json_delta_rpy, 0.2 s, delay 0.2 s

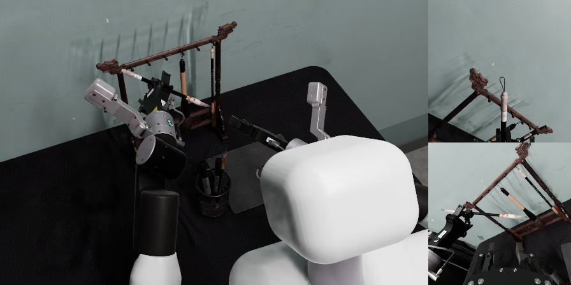R 470 -72 303, 90 42 -15, 19 -66 -72, 35. L 606 77 350, 96 -20 -19, -1 -70 72, 8. Camera -249 264 1179, 60 -23 -76, -36 -93 -1

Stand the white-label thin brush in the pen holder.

{"right": {"position": {"x": 10.4, "y": 1.5, "z": 15.0}, "rotation": {"roll": 7.5, "pitch": 2.0, "yaw": -1.0}}, "left": {"position": {"x": -5.4, "y": -9.0, "z": 6.9}, "rotation": {"roll": -7.7, "pitch": -0.2, "yaw": -0.4}, "grip": 0.00}}
